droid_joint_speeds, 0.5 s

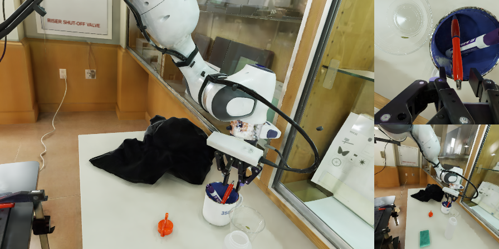R joints 1 51 -2 -87 2 138 -33, 704 -3 101, 0 0 -100, -50 87 0, 36. Camera 284 -464 545, 43 81 -41, 90 -42 12

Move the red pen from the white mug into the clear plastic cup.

[0.00, 0.00, 0.00, 0.00, 0.00, 0.00, 0.00, 0.58]
